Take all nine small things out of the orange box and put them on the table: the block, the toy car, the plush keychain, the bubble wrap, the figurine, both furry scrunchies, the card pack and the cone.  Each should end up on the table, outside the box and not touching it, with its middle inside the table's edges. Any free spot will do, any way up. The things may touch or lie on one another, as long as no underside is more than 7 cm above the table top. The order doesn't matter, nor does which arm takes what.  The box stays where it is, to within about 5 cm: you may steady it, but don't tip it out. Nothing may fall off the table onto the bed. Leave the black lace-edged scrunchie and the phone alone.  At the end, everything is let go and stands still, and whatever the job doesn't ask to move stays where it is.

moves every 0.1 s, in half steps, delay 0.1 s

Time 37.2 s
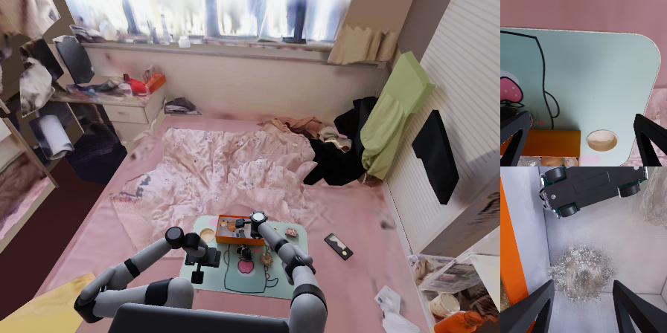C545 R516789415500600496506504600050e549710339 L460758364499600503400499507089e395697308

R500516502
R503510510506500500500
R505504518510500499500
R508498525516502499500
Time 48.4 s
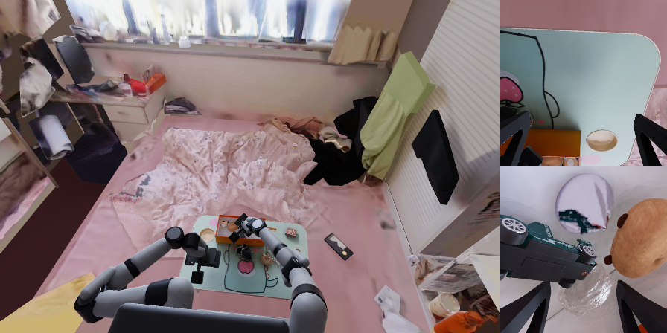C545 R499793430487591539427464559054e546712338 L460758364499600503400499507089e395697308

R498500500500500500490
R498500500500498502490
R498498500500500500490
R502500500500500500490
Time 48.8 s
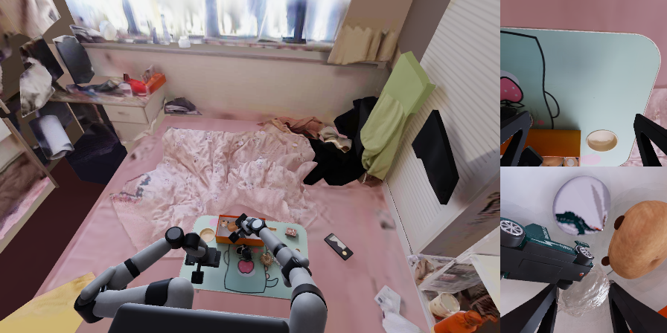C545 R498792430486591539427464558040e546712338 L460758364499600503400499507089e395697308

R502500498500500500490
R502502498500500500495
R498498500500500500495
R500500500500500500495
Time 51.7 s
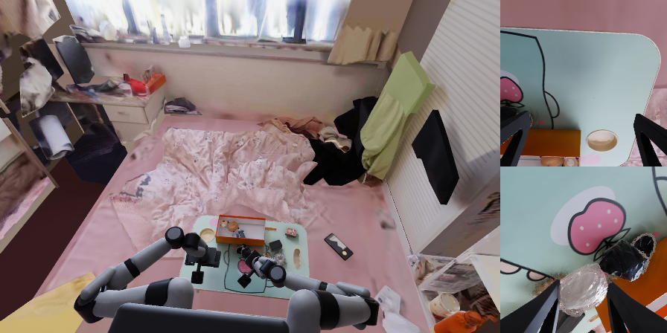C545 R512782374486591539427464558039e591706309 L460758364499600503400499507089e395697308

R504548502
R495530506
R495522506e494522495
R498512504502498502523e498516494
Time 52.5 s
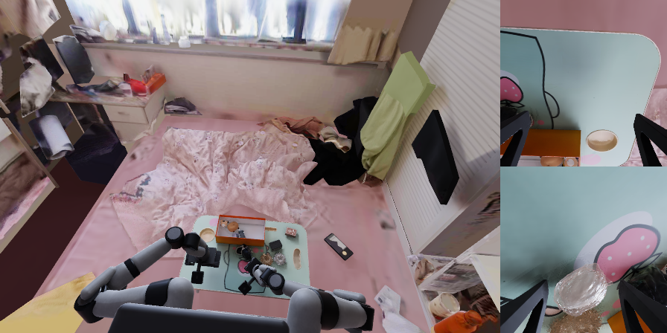C545 R513793371486591538428464559060e590712307 L460758364499600503400499507089e395697308

R501498510
R503500508
R500498506
R498498504
hold
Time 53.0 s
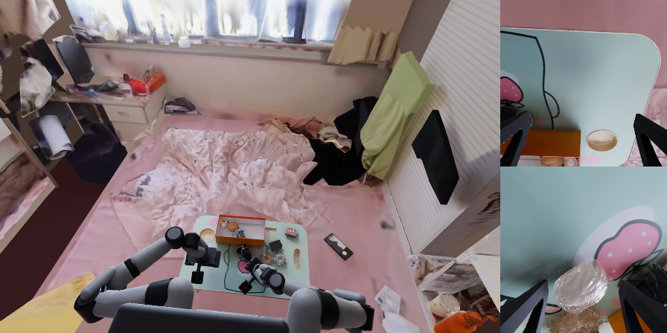C545 R513793372486591539428464559060e590712307 L460758364499600503400499507089e395697308

hold
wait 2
R507472493 L516504529502498500495
R517446485 L531510556502494502495
R532418477 L551512590508490501486
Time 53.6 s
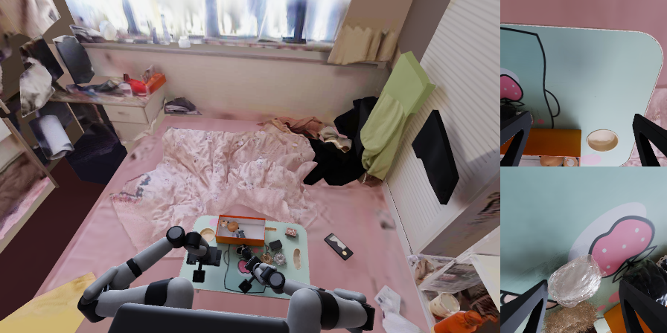C545 R513789373485590540427462558060e591710306 L461760367499600502400499505086e397700311

R550416472 L563508611512488501488e569540579
R570430472 L572508617512484501480e575520584
R582444475 L570500625514480503486
R601462480 L574500622516480503479
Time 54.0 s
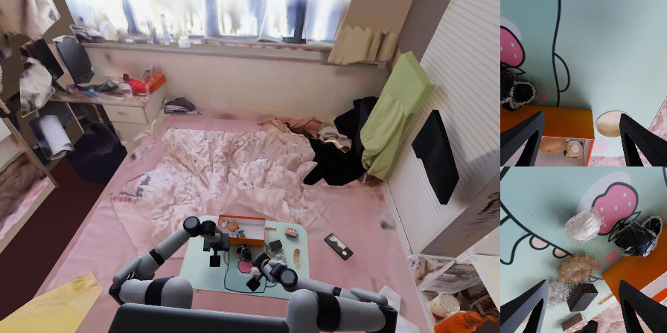C545 R521774369485590541427462557060e598697301 L470765383495600506400496497065e408709323

R613468487 L574508614514482503486
R617480486 L573514608510484503489e596484570
R613484487 L575514608510484501500e602462572
R588488491 L562508593510490501500
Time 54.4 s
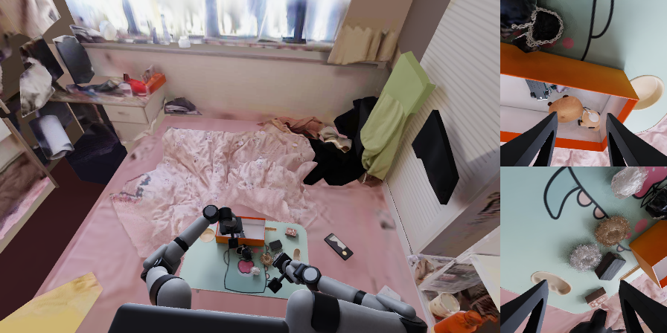C545 R543767366484590540427462557060e603677289 L484769410490598514402493480041e429713338

R570492492 L552514572508494499500
R532496493 L535526537
R510498497 L523530512502500498500e529488512
Re492488505 L512524501e510488505
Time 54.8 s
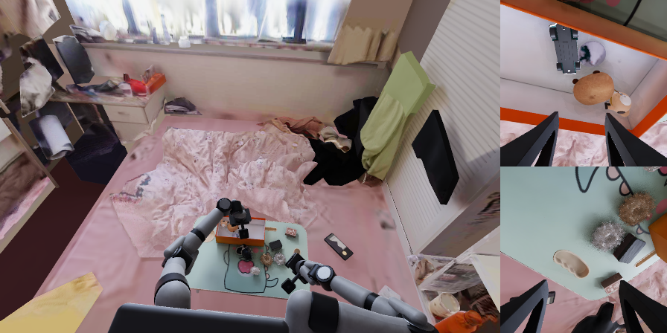C545 R555766365486591540427463558060e603670284 L492773422489598518403494475039e444709345

Re492488505 L498518502
R498496502 L498504506
R494498502 L498500504
R495506490 L500500504
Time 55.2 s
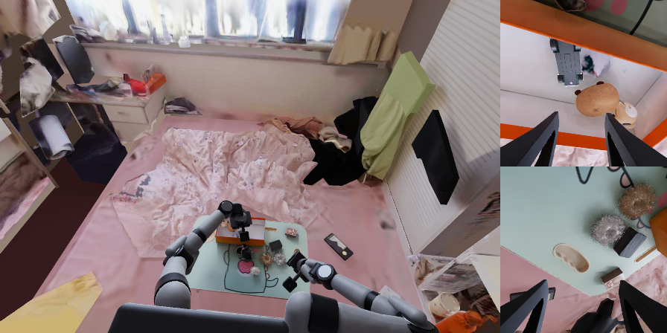C545 R556765366487590541427463558060e602669285 L492776422489598518403493476039e444709345

R499506492
L500498504
L500498504
hold
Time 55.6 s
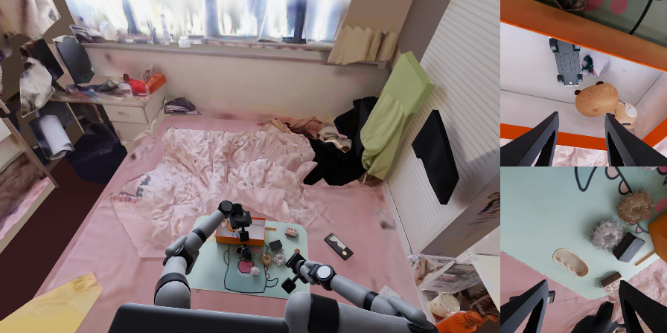C545 R555765365486591540427463558060e602669285 L492777422489598518403493476039e444709345

hold
hold
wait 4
L510518499498496502500
L520538500498494502500
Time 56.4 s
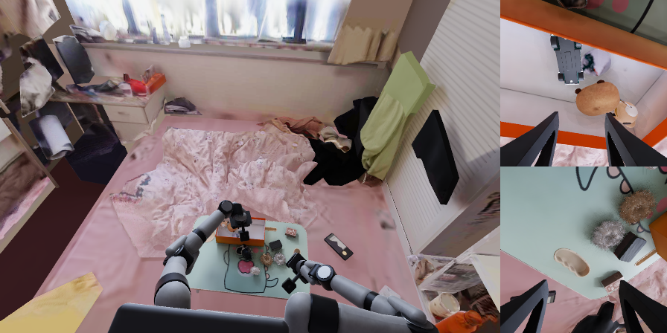C545 R555766365486591540427464558060e602668285 L492777422488598518404493475039e445709345

L524548494
L517550489
L505548488
L501542488
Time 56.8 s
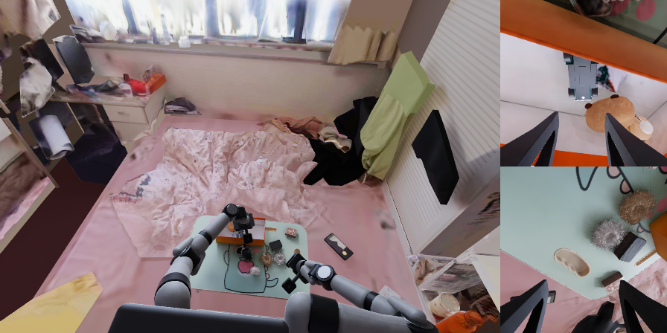C545 R555766365486591540427464558060e602668285 L495784423487597518404493473039e450710346

L505532490
L505526492
L503522492
L503518492
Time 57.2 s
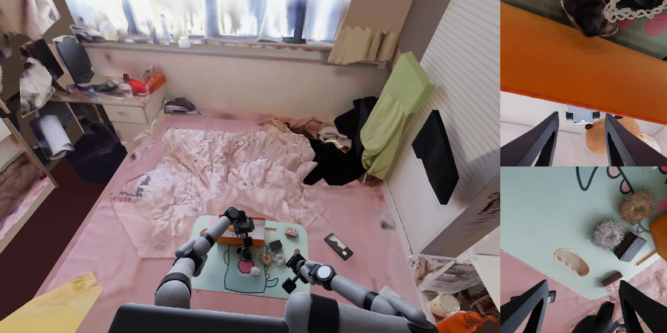C545 R555766365486591540427464558060e602668285 L495790422487598518404492473039e452712345

L503512494500498500495
L502508496500498500495
L500506494498500500490
L500504496498502500490
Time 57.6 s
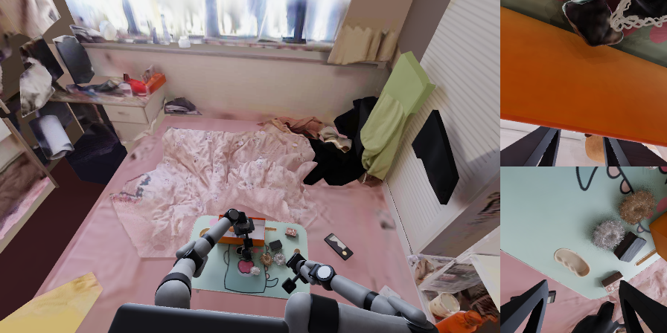C545 R555766365486591540427464558060e602668285 L496791422487598518404493471033e453713345

L502504496498502500490
L502504496498500500490
L502502496498502500495
L500502496500502500495
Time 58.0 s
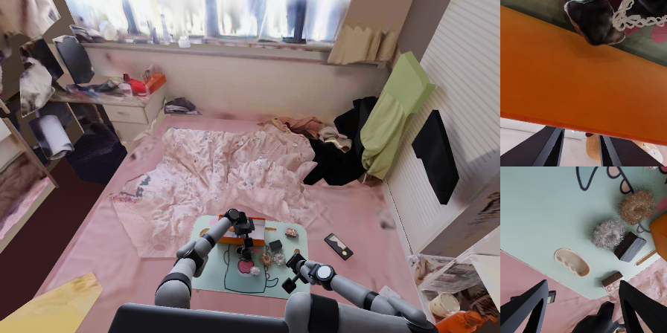C545 R555766365486591540427464558060e602668285 L496791422487598518404493471028e453713345

L500502496500500500495
L500502498500500500505
hold
hold
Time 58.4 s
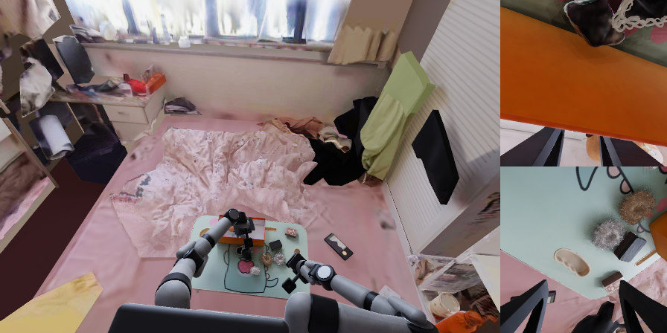C545 R555766365486591540427464558060e602668285 L496791422487598518404493472028e453713345

L498484502
L497468506
L495434516
L496408522
L490400519
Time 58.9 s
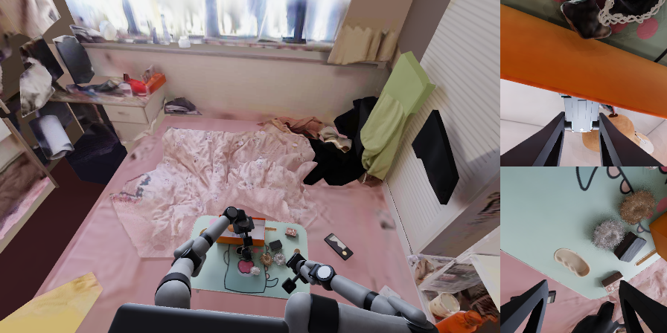C545 R555766365486591540427464558060e602668285 L495785421487598516404492472029e450711345

L480410506
L451450466
L433480437
L414508409e376480450
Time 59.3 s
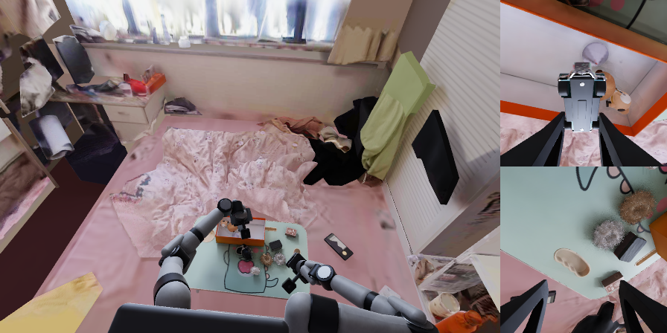C545 R555766365486591540427464558060e602668285 L492769419489597520404495473029e438707343

L405520395e375464440
L406510405
L413502417
L434528433
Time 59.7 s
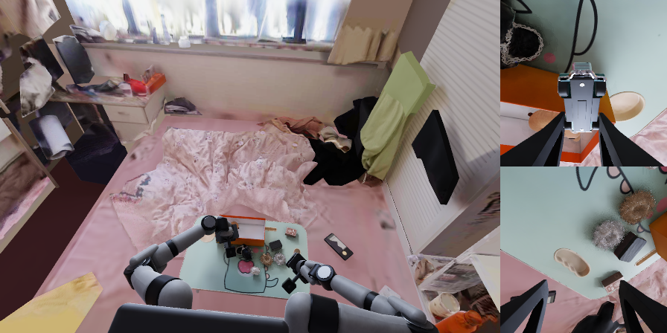C545 R555766365486591540427464558060e602668285 L475771399487597519404493473029e416704332

L455558443
L480574472
L495570490
L502556502
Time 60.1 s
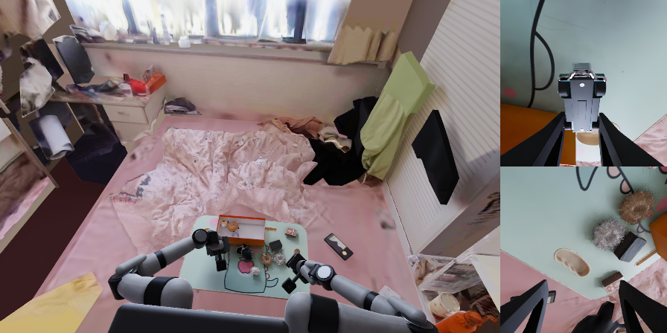C545 R555766365486591540427464558060e602668285 L467783390487598518404492473029e409703325

L504542504
L504528506
L504520504
L502510502500500500514
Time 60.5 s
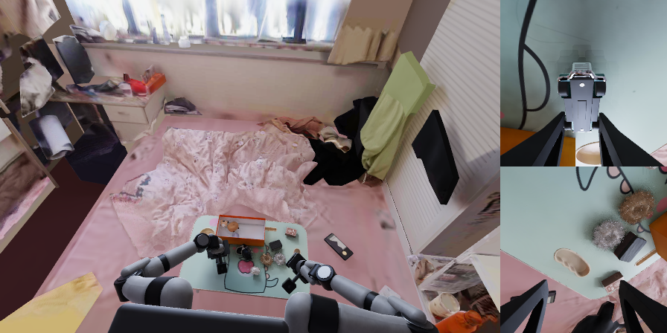C545 R555766365486591540427464558060e602668285 L467790390487598518404492472029e411708325

L502502502500500500514
L502500504502500500510
hold
hold
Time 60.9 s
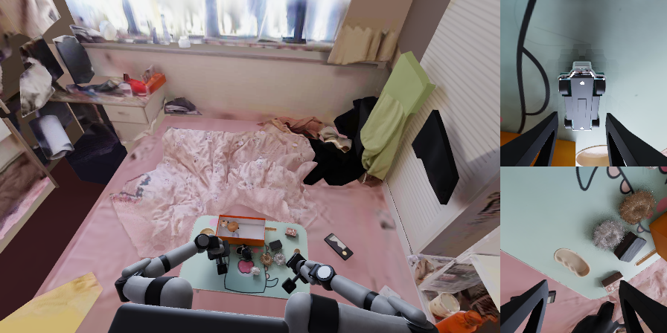C545 R555766365486591540427464558060e602668285 L467791390487598518404492472041e411709325

hold
hold
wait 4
L502468500
L504436502
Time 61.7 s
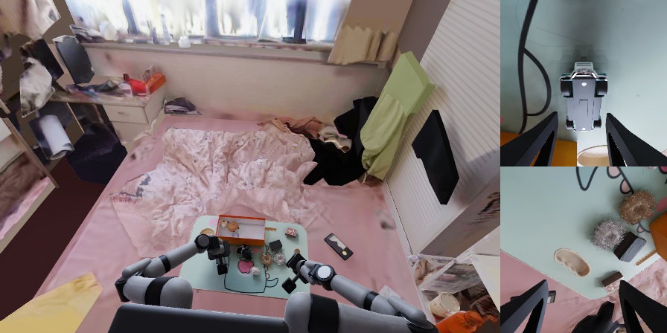C545 R555766365486591540427464558060e602668285 L468791390487598518404493472041e411708325

L507406511502500498500
L508396521504498498500
L512412543506496496511
L521432559507494493511
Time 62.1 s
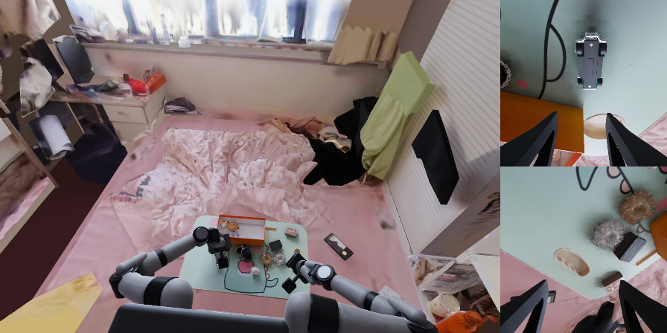C545 R555766365486591540427464558060e602668285 L470775393489598519404495472043e410702326

L531462580507494489518
L540480595509494487513
L549488608511494485517
L555488614511496485511
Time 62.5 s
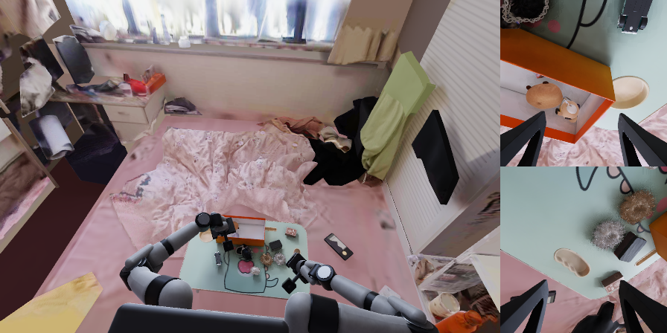C545 R555766365486591540427464558060e602668285 L475769410495597524406504466065e417703333

L548498596509498487506
L542506575505500492500
L529520540
L520524518
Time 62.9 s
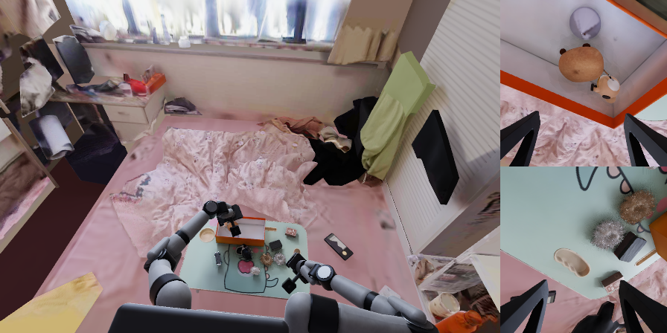C545 R555766365486591540427464558060e602668285 L482771428501596529408512463072e431706341

L511518507
L502516504
L502506502
hold
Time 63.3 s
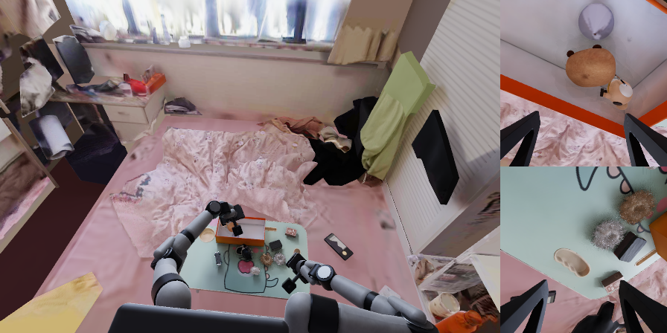C545 R555766365486591540427464558060e602668285 L484774430501595530407512464072e435707343

hold
hold
hold
hold
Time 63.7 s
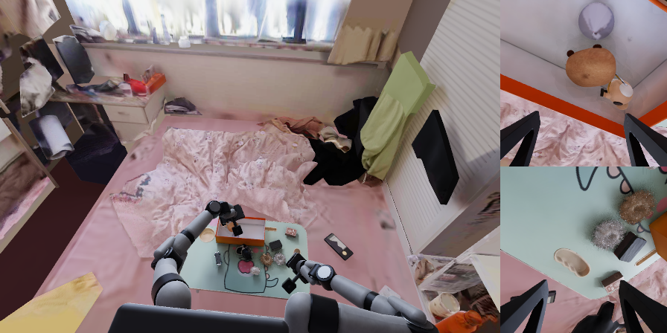C545 R555766365486591540427464558060e602668285 L484774430501595530407512464072e436708343

hold
L502524498
L504546496
L501564492
L500566494
L502552498
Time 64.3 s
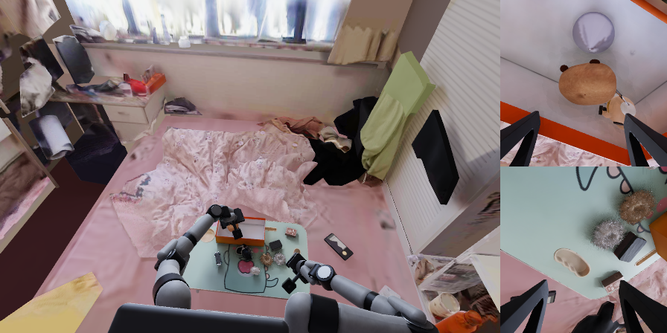C545 R555766365486591540427464558060e602668285 L484783430501595530407513464072e438710343

L504540498
L504526500
L502522500
L502520500
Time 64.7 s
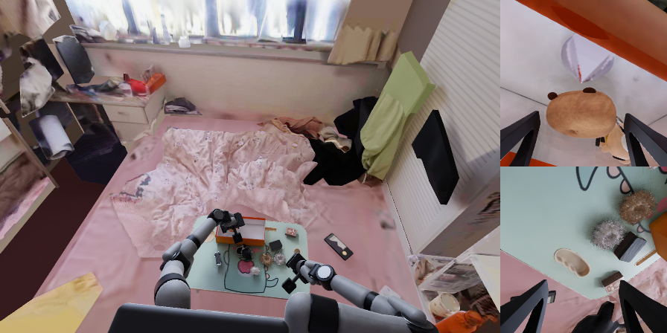C545 R555766365486591540427464558060e602668285 L484791430501595530407513465072e442713343

L500516500
L502506500498500500495
L500502500498500500495
L500498500500500500490
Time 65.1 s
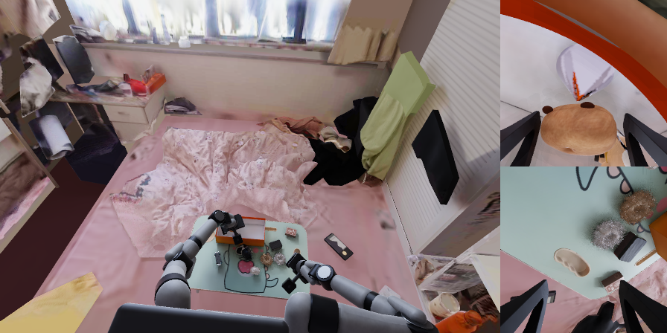C545 R555766365486591540427464558060e602668285 L484794430502596529407512464069e444713343

L498498502502500500490
L498498502500500500490
L498498502500500500490
L500496502502500500490
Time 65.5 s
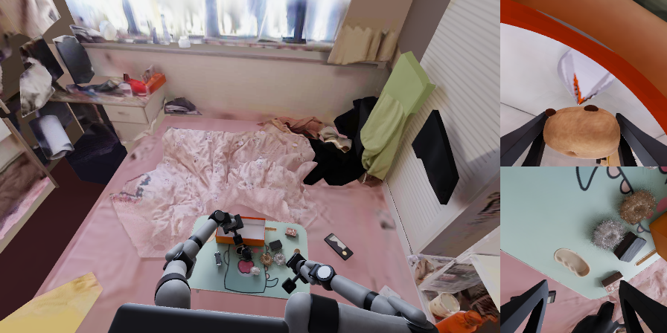C545 R555766365486591540427464558060e602668285 L484794429502596529407513465055e444713343

L498498500500500502490
L498498502500500500495
L500500500500500500495
L498502498500500500495
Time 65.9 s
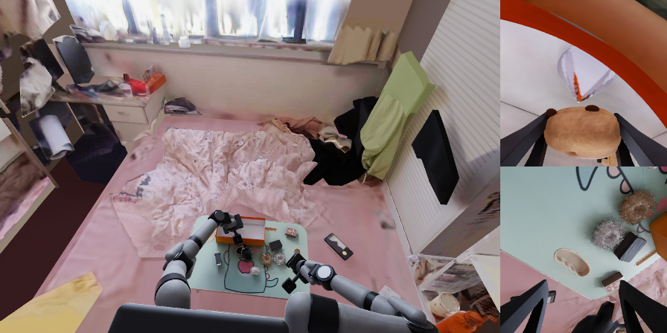C545 R555766365486591540427464558060e602668285 L484794430502596529407513465053e444713343

L500500500500500500505
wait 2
L500484500
L500468498
L493440493
L487422487
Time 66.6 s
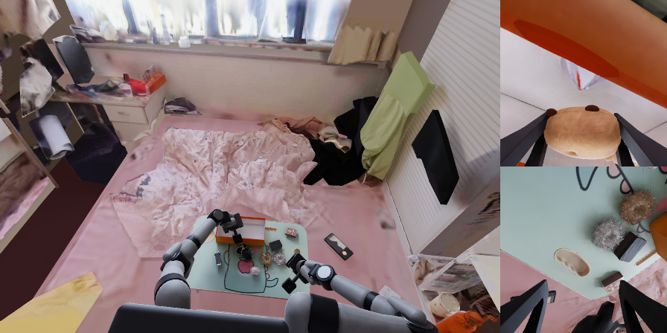C545 R555766365486591540427464558060e602668285 L485790429503596528407513465053e440712342

L466424477
L449436464
L429464440
L418482428
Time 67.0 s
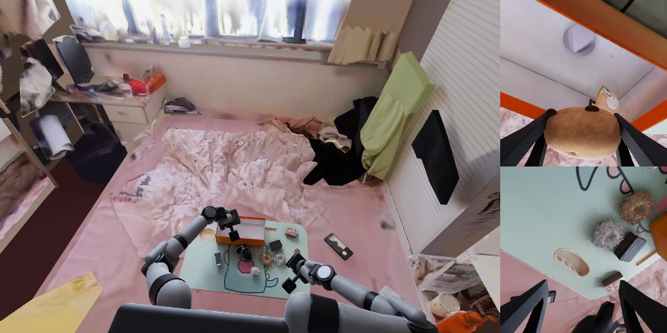C545 R555766365486591540427464558060e602668285 L480774423504595530407515466053e426708337

L402504410496498504500
L394512402
L400516410
L409520417e434456427
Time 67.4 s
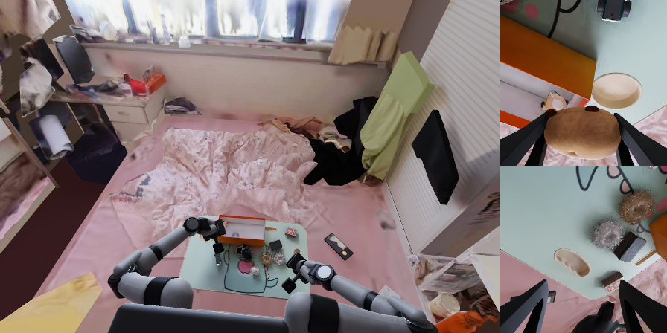C545 R555766365486591540427464558060e602668285 L463772406502595530407513466053e407701324

L428536430e455474441
L443554438
L461564463
L478566478
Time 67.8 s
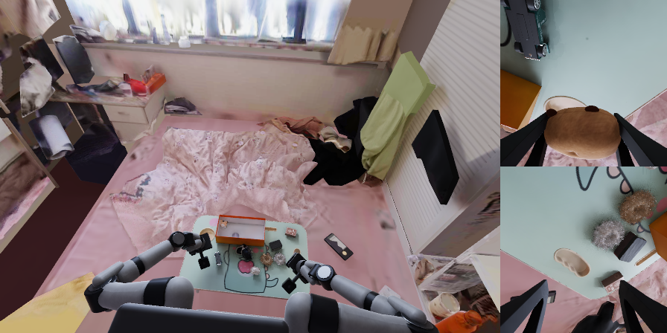C545 R555766365486591540427464558060e602668285 L449780393502596529407512465053e399696314

L495560486
L498550494
L502532502
L504524502
